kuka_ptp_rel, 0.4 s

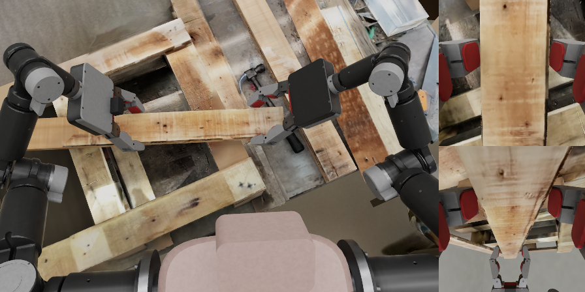R joints -43 99 -115 82 50 -101 -43, 441 -62 164, -2 65 -76, -100 0 2, 82. L joints -148 -79 123 -84 -60 113 42, 441 267 160, 0 -35 -94, -100 3 -1, 83. Camera 34 49 1213, 31 -1 -95, -5 -100 -1

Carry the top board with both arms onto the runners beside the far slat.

R: PTP_REL {A1 0.57, A2 2.50, A3 -1.58, A4 -2.28, A5 -1.86, A6 2.27, A7 1.13}
R: GRIP(32.5)
L: PTP_REL {A1 -0.95, A2 0.59, A3 -2.64, A4 3.65, A5 1.05, A6 1.07, A7 5.07}
L: GRIP(33.6)
